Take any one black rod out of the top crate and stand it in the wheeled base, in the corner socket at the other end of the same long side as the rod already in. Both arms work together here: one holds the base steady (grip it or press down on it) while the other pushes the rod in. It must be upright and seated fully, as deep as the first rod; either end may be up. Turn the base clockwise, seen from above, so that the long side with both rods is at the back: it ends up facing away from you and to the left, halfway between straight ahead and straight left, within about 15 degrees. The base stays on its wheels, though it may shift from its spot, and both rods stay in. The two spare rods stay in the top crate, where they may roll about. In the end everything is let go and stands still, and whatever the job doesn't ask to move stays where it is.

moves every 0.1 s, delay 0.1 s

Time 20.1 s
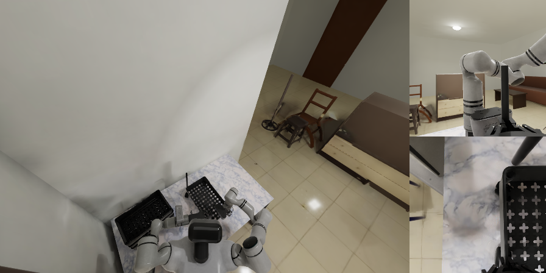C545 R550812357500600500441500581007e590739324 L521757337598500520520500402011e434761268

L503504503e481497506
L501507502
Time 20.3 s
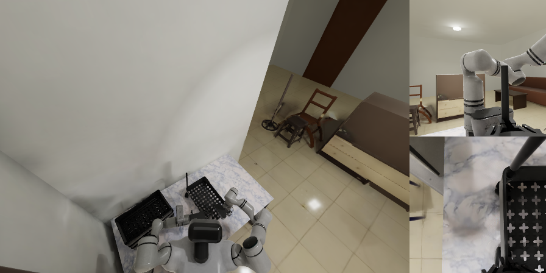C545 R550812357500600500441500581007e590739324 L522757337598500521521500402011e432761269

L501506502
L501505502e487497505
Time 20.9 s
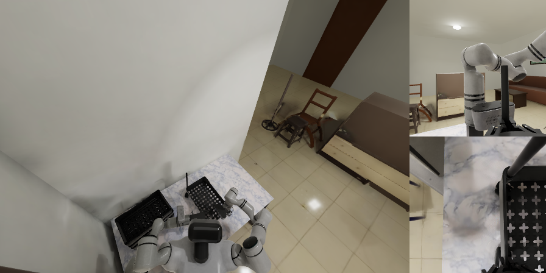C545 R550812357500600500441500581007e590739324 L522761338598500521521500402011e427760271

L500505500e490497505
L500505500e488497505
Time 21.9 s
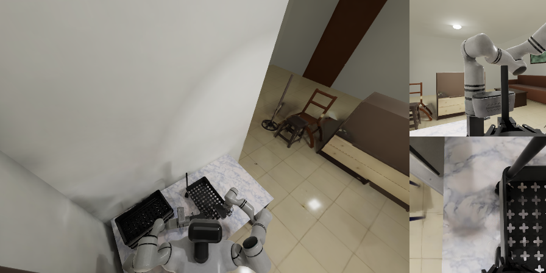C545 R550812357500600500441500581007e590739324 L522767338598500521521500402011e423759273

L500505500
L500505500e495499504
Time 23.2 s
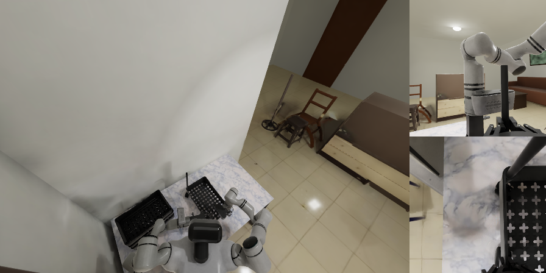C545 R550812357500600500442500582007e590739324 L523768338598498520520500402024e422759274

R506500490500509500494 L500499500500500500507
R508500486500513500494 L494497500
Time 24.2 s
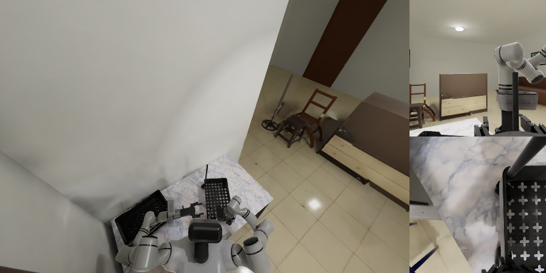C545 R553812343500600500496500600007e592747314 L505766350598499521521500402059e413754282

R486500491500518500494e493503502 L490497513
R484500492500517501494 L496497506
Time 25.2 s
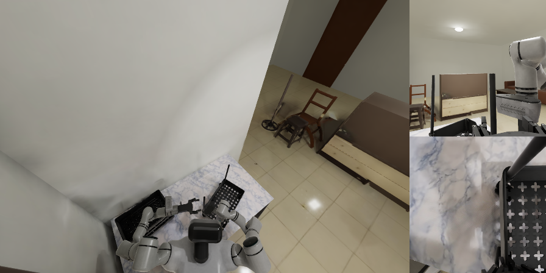C545 R535812337500600500560500580007e577752317 L501765354598499520520500402063e412753287

R487500499500506500494e498492511
R497500501
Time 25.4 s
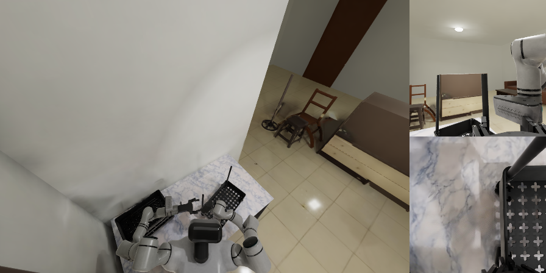C545 R530812337500600500567500575007e574751318 L501765354598499520520500402063e412753287

hold
hold
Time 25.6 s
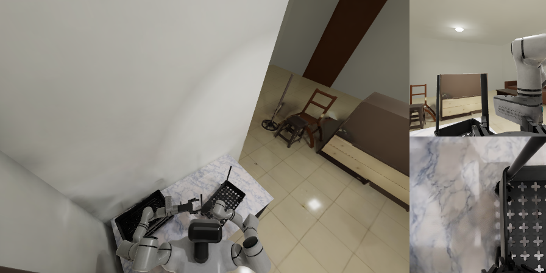C545 R530812337500600500567500575007e574750319 L501765354598499520520500402063e412753287

hold
R500500500500500500524
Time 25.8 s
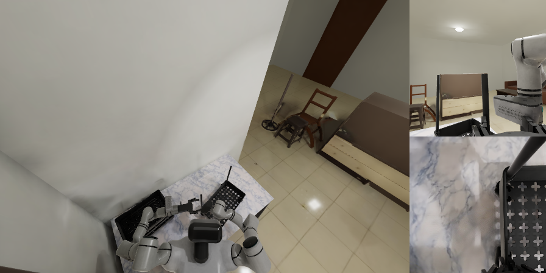C545 R530812337500600500567500575007e574750319 L501765354598499520520500402063e412753287

R500499500500500500524
R499499500500500501519
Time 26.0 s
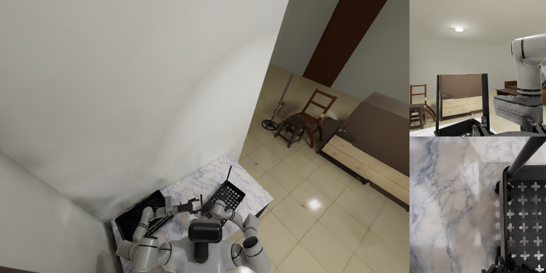C545 R530812337501600500566500575018e574750319 L501765354598499520520500402063e412753287

Re506494506
R500491500e506489512
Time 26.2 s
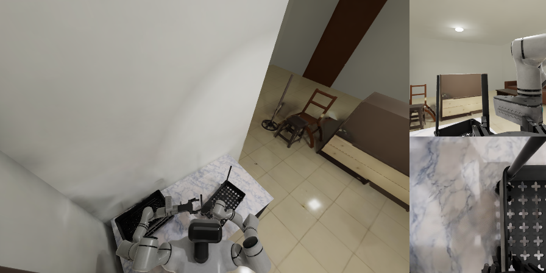C545 R530812337500600500566500575029e574750320 L501765354598499520520500402063e412753287

R501482501
R500470497500500500515
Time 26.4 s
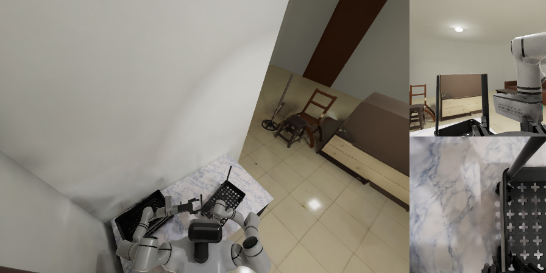C545 R530810337500600500567500575029e575748322 L501765354598499520520500402063e412753287

R499462493500500500515
R498462485500499500523e493479522
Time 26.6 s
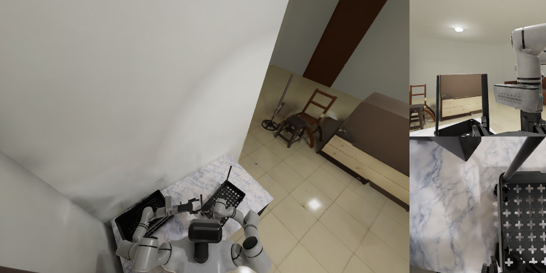C545 R530803336500600500567500574038e574746325 L501765354598499520520500402063e412753287

R497466478500499500516e492478521
R500475482501498499516
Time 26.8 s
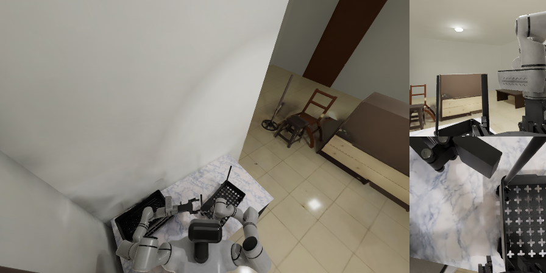C545 R529795332499600499568501574052e572743328 L501765354598499520520500402063e412753287

R500483487500498499508
R500491493e500488509
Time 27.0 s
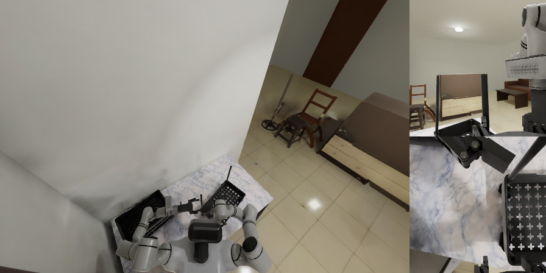C545 R529791329500600500567500574061e571739331 L501765354598499520520500402063e412753287

R501497499e503492505
hold
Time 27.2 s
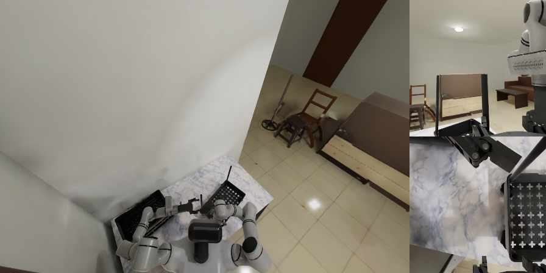C545 R529789328500600500566500575063e570738333 L501765354598499520520500402063e412753287

hold
hold
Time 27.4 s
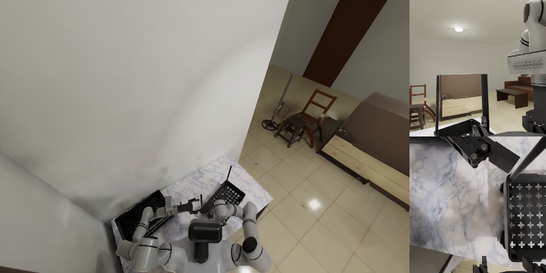C545 R529789328500600500566500575063e571737333 L501765354598499520520500402063e412753287

hold
hold
hold
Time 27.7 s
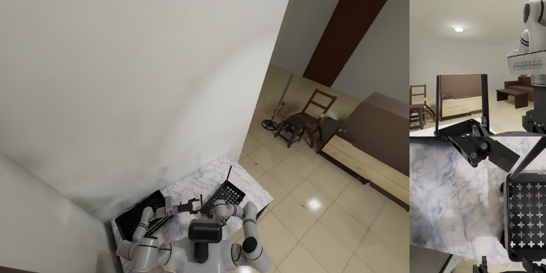C545 R529789328500600500566500575063e571737333 L501765354598499520520500402063e412753287

hold
hold
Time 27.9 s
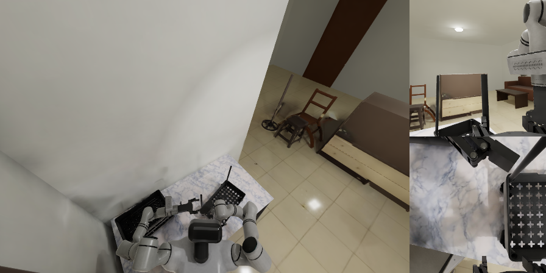C545 R529789328500600499566500575063e571737333 L501765354598499520520500402063e412753287

hold
hold
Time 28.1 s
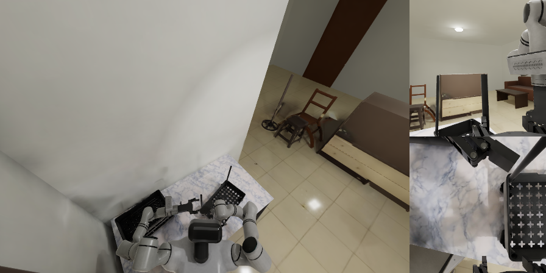C545 R529789328500600499566500575063e571737333 L501765354598499520520500402063e412753287

hold
hold
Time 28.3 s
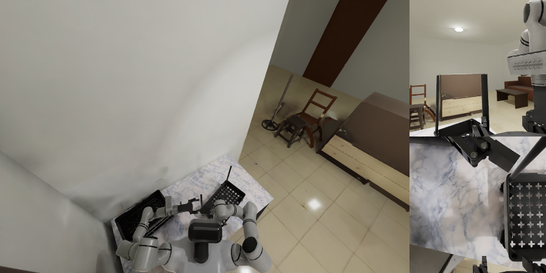C545 R529789328500600499566500575063e571737333 L501765354598499520520500402063e412753287

hold
hold
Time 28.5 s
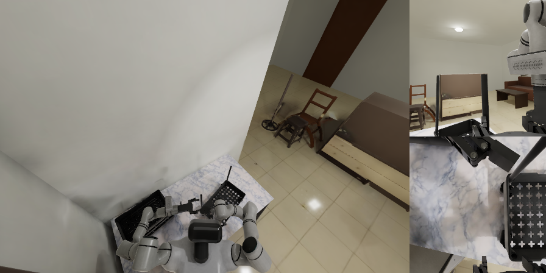C545 R529789328500600499566500575063e571737333 L501765354598499520520500402063e412753287

done
